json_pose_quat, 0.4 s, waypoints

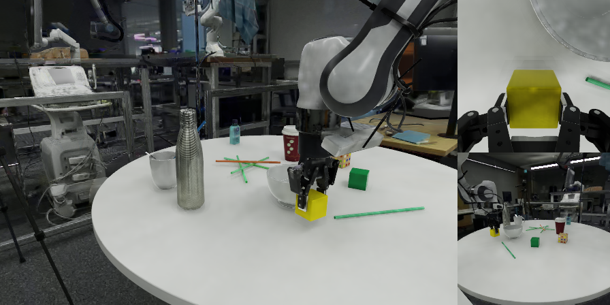R 501 141 62, -1 0 -100, 0 -100 0, 51. Camera 77 622 363, 81 -51 -29, -53 -85 0
{"arm": {"position": [0.501, 0.141, 0.062], "rotation": [0.001, -1.000, 0.000, 0.005], "gripper": 0.051}}

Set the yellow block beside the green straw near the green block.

{"arm": {"position": [0.493, 0.102, 0.051], "rotation": [-0.003, -1.000, -0.001, 0.005], "gripper": 0.010}}
